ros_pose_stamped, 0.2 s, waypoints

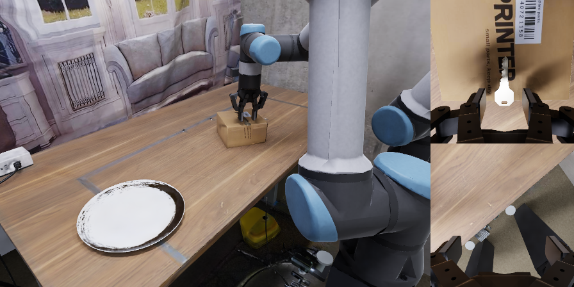R 332 -253 309, -2 -1 -100, -67 -74 2, 85. L 504 -13 116, 0 0 -100, -59 -80 0, 38. Camera 14 772 495, 56 -68 -47, -78 -63 0
right_pose: {position: {x: 0.3319, y: -0.2527, z: 0.3094}, orientation: {x: 0.933, y: -0.358, z: -0.008, w: 0.009}}
right_gripper: {position: 0.0849}
left_pose: {position: {x: 0.5041, y: -0.0131, z: 0.1163}, orientation: {x: 0.950, y: -0.312, z: 0.002, w: 0.000}}
left_gripper: {position: 0.0381}

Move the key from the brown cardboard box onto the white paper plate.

right_pose: {position: {x: 0.3318, y: -0.2526, z: 0.3092}, orientation: {x: 0.933, y: -0.358, z: -0.008, w: 0.009}}
left_pose: {position: {x: 0.5029, y: -0.0116, z: 0.1092}, orientation: {x: 0.950, y: -0.314, z: 0.001, w: 0.001}}
